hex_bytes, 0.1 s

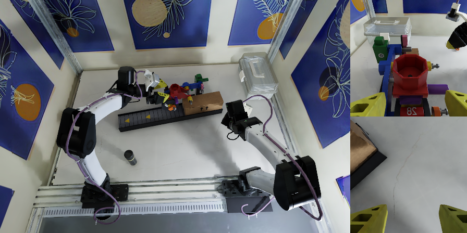R 246 835 484, 13 81 57, 87 19 -46, 49. L -64 716 586, 95 26 19, 20 0 -98, 56. Camera 941, -3 85 53, 100 3 0

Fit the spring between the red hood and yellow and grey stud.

83B8AA8197A578A890765800800800800800800668
